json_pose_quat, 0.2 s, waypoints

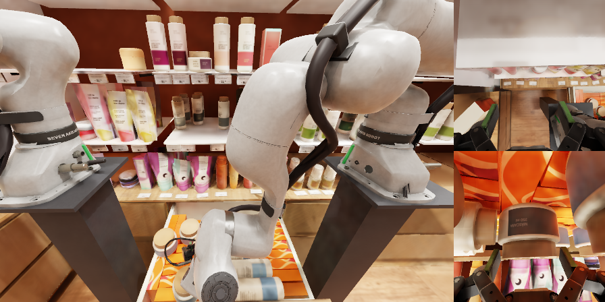R -45 68 260, 72 19 -67, -26 96 0, 91. L 137 683 956, 49 -1 -87, 1 -100 2, 91. Camera -427 -3 851, 89 -3 -46, -2 -100 1
{"right": {"position": [-0.045, 0.068, 0.260], "rotation": [0.402, -0.121, 0.906, 0.053], "gripper": 0.091}, "left": {"position": [0.137, 0.683, 0.956], "rotation": [0.008, 0.968, 0.009, 0.251], "gripper": 0.091}}

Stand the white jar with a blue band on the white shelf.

{"right": {"rotation": [0.407, -0.116, 0.905, 0.051], "gripper": 0.051}}
